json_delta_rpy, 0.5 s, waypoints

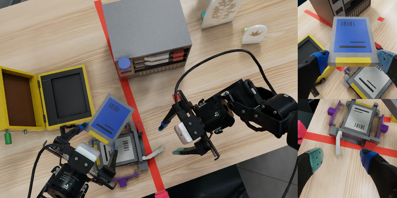R 188 -67 80, -10 81 -58, 98 17 7, 52. L 246 70 115, 62 -66 -43, -77 -61 -17, 70. Camera 137 -2 817, 21 -8 -98, -35 -94 0

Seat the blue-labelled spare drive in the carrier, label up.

{"right": {"position": {"x": 3.2, "y": 12.7, "z": 75.5}, "rotation": {"roll": -2.7, "pitch": -7.3, "yaw": -2.0}, "grip": 0.87}, "left": {"position": {"x": -22.1, "y": -13.1, "z": 16.0}, "rotation": {"roll": 2.5, "pitch": -0.9, "yaw": -11.3}, "grip": 0.31}}
